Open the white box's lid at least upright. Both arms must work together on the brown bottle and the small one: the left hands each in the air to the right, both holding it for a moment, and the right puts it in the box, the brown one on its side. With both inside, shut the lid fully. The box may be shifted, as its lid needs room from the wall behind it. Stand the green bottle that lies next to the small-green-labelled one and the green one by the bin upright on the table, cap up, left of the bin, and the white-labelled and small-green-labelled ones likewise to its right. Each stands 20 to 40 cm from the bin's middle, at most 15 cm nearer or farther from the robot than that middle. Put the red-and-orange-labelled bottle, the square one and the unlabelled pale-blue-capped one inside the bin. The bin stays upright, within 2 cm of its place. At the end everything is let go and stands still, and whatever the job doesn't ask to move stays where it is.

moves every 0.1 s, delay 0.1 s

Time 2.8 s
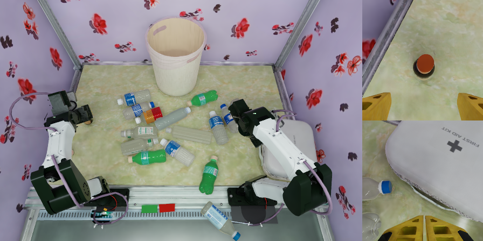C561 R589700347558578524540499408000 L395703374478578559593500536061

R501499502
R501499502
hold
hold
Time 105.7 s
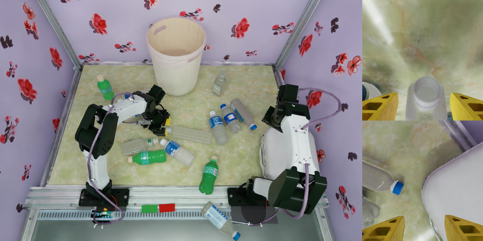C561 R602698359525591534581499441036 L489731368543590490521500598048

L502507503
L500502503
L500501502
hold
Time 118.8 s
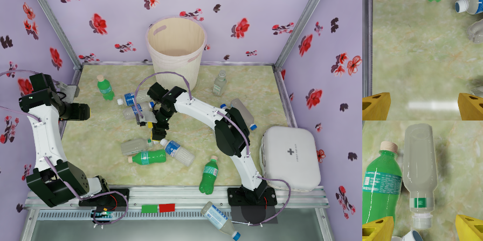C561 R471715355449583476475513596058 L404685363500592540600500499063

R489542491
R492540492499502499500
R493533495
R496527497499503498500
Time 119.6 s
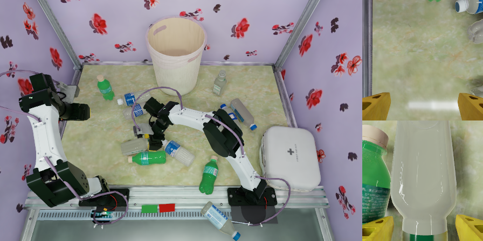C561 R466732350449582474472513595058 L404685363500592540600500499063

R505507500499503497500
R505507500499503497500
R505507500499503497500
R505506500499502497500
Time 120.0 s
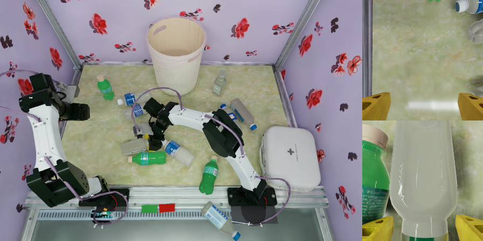C561 R466732350449582474472513595058 L404685363500592540600500499063

R504504501500502498500
R503503501
R502502501
hold
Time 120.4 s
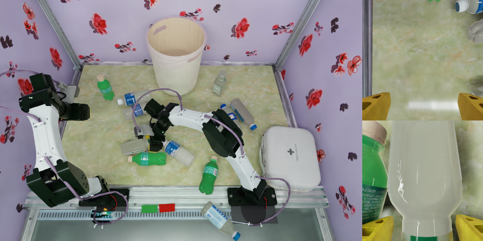C561 R467734350451583474474515595058 L404685363500592540600500499063

R500498501
R499498501
R500498501
R500498501
R500498501
hold
R500498500
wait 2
R500498500500500500460
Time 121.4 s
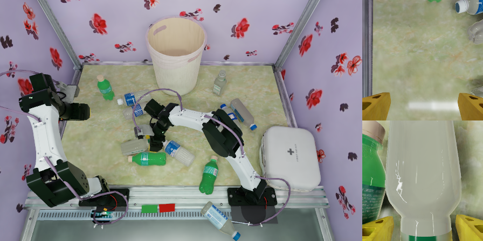C561 R467734350451583474475514596058 L404685363500591540600500499063

R500498500500500500460
R500498500500500500461
R500498500500500500463
R500498500500500500464
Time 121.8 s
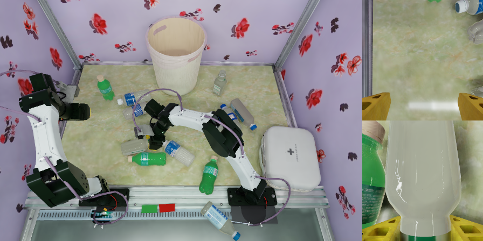C561 R467734350451583474475514596037 L404685363500591540600500499063

R500498500500500500464
R501499499
R503499498499500499490
R503490499499500498490
R503480499498500497490
R503467500498500496490
R502456502498499496490
R506445508501498495490
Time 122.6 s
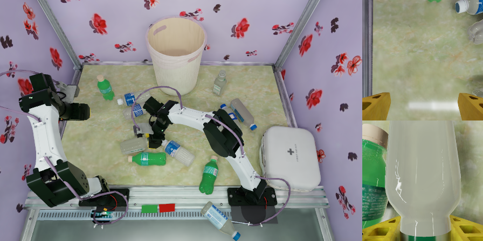C561 R466729351452584474475515596037 L404685363500591540600500499063

R512439513504496493490
R536451527513492488490
R561470539521488482490
R585490547524487474490
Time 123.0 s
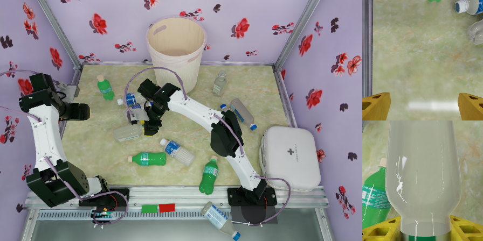C561 R466707357452586482471504596037 L404685363500591540600500499063

R593489550526485472490
R592476548528482473490
R590465546528480473490
R590457544527479472490
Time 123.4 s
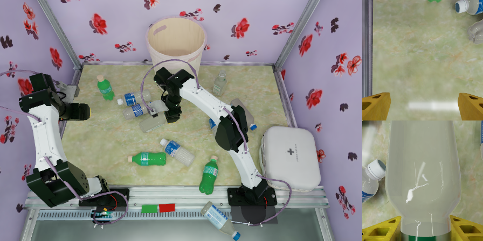C561 R492708374478597499461492592037 L404685363500591540600500499063

R590453544526480471490
R593455542523481468490
R594457541521482465490
R594457540518484462490
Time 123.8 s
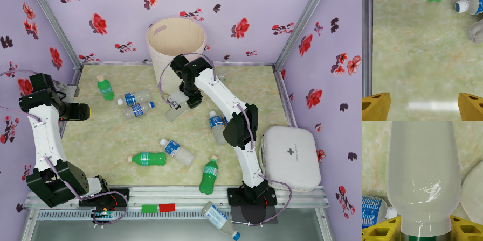C561 R516699388501598519444485581037 L404685363500591540600500499063

R594455538516485461490
R596453536513491459490
R597453534512496459490
R597453533513505460490
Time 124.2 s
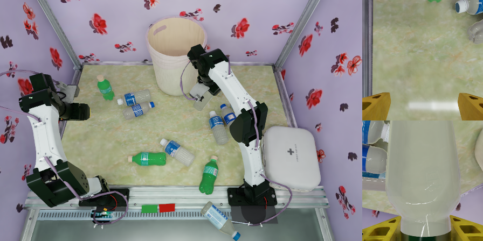C561 R543691402530589535433494574037 L404685363500591540600500499063

R596461531512512461490
R591473536517521468490
R585488541520527473490
R569516542518526482490
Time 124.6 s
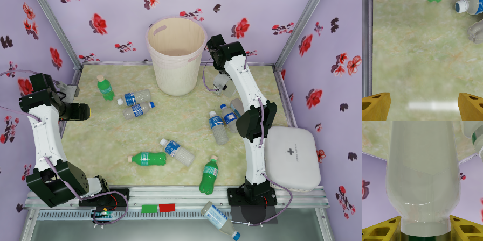C561 R571681411559571539443503582037 L404685363500591540600500499063

R554533541517523489490
R533544528512515493490
R518550518507509495490
R509548510504505495490
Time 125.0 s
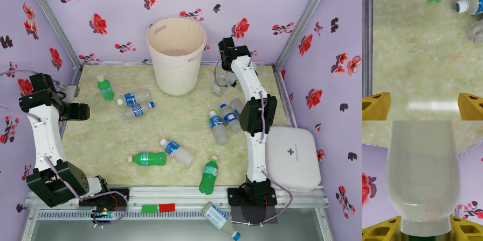C561 R587693420573561532461499592037 L404685363500591540600500499063

R507537507504503496490
R506524504504503496490
R506515501503502495490
R505504501503502495490
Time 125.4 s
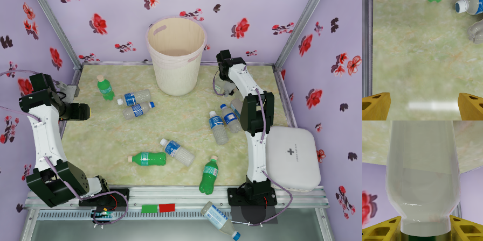C561 R588708421573562529462502592037 L404685363500591540600500499063

R506499501503502495490
R505497500502502496490
R505497499501502496490
R505497498501502496490
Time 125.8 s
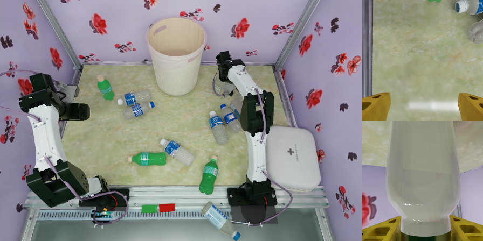C561 R588709421574560530462501593037 L404685363500591540600500499063

R505497498501502496490
R505498498501502496490
R504497499501501497490
R503497500
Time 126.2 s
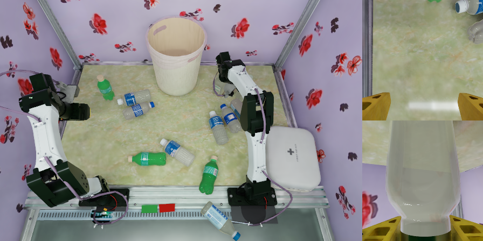C561 R589709421575559529463501593037 L404685363500591540600500499063

R501498500
R500497501
R500498500
hold
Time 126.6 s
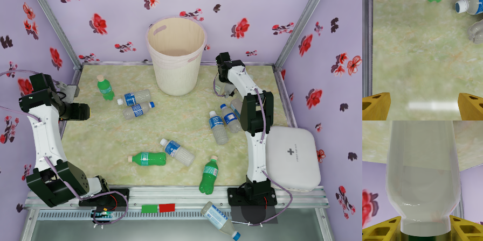C561 R589709421577557529464501593037 L404685363500591540600500499063

hold
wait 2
R500499500500500500530 L508506495497488492487
R500499500500500500530 L517511490495476485487
R500499498499500500526 L530519482491463477493
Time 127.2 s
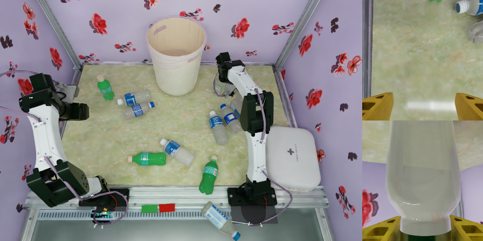C561 R589709421577557529464501593052 L404686363501592540600498504054

R500499497 L541523475488454472500
R497489493497500500500 L547525469485450471500
R494479490496500500500 L548526466483448470500
R491463489499501503500 L547527465480448472500
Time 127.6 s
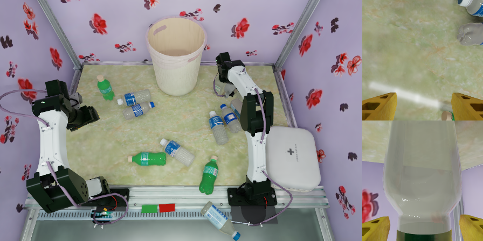C561 R590708420577557529464502593065 L415693357508594532588478542050

R486452489503502505500 L547526465479448472500
R485453485512508516500 L548526465477449473500
R485460480519512526500 L548525463476449474500
R491473472524519534500 L547524463475451476500
